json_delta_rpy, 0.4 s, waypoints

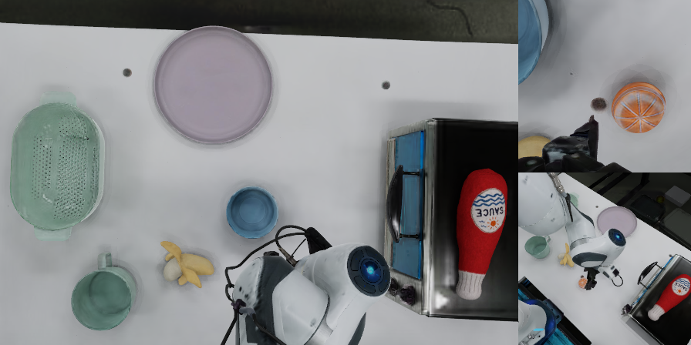R 303 -43 73, -25 23 -94, -70 -71 1, 82. Camera 497 30 1063, 5 -4 -100, 2 -100 4

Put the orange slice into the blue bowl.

{"arm": {"position": {"x": -9.4, "y": 11.1, "z": -45.5}, "rotation": {"roll": 0.2, "pitch": -0.2, "yaw": -0.1}, "grip": 0.98}}
